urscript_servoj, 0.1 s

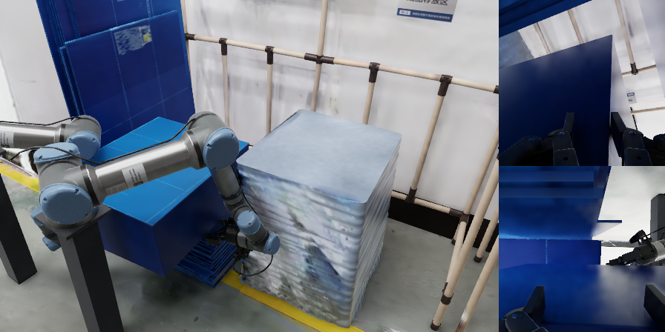R joints -120 -172 -79 -81 148 21, 452 -456 356, 1 97 -24, -100 0 -3, 87. L joints -130 -193 -109 -42 -116 27, 349 -7 366, 94 -21 26, 12 93 34, 36. Camera -507 -1305 1463, 70 48 -54, 57 -82 1
servoj([-2.0932, -3.0051, -1.3831, -1.4160, 2.5862, 0.3659]) # right
rq_move(2) # right
servoj([-2.2719, -3.3652, -1.8969, -0.7382, -2.0303, 0.4693]) # left
rq_move(151) # left

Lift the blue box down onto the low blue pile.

servoj([-2.0930, -3.0399, -1.3441, -1.4216, 2.5854, 0.3637]) # right
rq_move(1) # right
servoj([-2.2892, -3.3947, -1.8470, -0.7370, -2.0467, 0.4726]) # left
